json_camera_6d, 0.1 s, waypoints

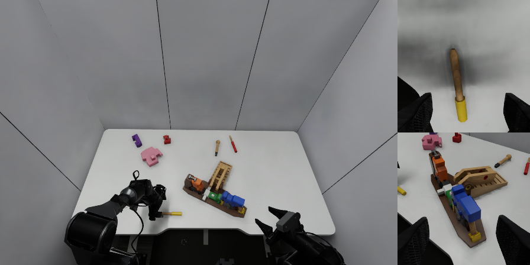R 239 300 735, -56 -27 78, 79 -46 41, 62. L -164 330 903, 21 60 77, 8 -80 60, 66. Camera 970, 2 -63 -77
{"right": {"position": [0.239, 0.300, 0.735], "rotation": [-0.249, -0.846, -0.472, 0.789, -0.460, 0.407], "gripper": 0.062}, "left": {"position": [-0.164, 0.330, 0.903], "rotation": [-0.974, 0.059, 0.217, 0.085, -0.798, 0.597], "gripper": 0.066}}

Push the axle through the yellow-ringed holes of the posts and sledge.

{"right": {"position": [0.239, 0.300, 0.735], "rotation": [-0.256, -0.844, -0.471, 0.787, -0.465, 0.406], "gripper": 0.062}, "left": {"position": [-0.166, 0.338, 0.897], "rotation": [-0.972, 0.144, 0.184, 0.007, -0.769, 0.639], "gripper": 0.067}}
